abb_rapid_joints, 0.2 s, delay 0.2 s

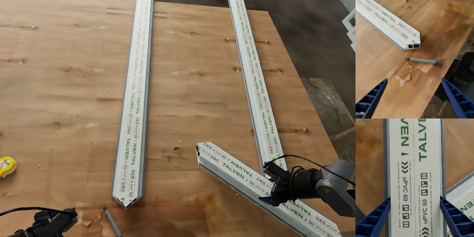R joints -34 -88 17 -115 84 -78 76, 366 -287 92, 20 25 -95, 77 -64 -1, 78. L joints 29 68 54 -115 -63 -85 -41, 270 370 152, 41 -53 -74, -79 -61 0, 100. Camera 145 203 941, 53 -18 -83, -9 -98 15
T_ROB_R: MoveAbsJ [-34.4,-88.4,17.2,-114.6,84.5,-77.7,76.3], vmax, fine, tool0;
T_ROB_R: g_MoveTo 77.9;
T_ROB_L: MoveAbsJ [28.7,67.9,53.9,-114.5,-63.4,-85.0,-40.6], vmax, fine, tool0;
T_ROB_L: g_MoveTo 100.3;

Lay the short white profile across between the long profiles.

T_ROB_R: MoveAbsJ [-49.6,-76.6,27.3,-122.6,87.7,-84.0,78.1], vmax, fine, tool0;
T_ROB_R: g_MoveTo 37.1;
T_ROB_L: g_MoveTo 100.8;
